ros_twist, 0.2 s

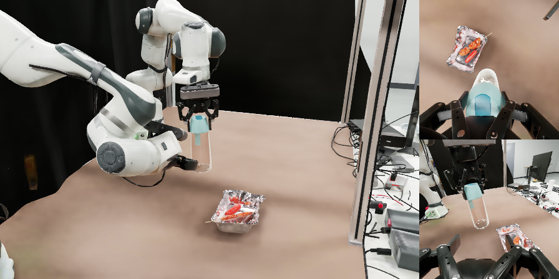R 441 -150 281, 11 91 -40, 98 -17 -12, 88. L 429 43 308, 3 1 -100, -89 -46 -3, 70. Camera 831 -1093 759, -28 88 -38, 95 31 0

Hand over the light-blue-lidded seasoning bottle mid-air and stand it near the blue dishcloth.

right_twist: {linear: {x: -0.010, y: 0.040, z: -0.023}, angular: {x: 0.11, y: -0.10, z: 0.11}}
right_gripper: {position: 0.088}
left_twist: {linear: {x: 0.004, y: -0.056, z: 0.001}, angular: {x: 0.00, y: 0.00, z: -0.03}}
left_gripper: {position: 0.030}
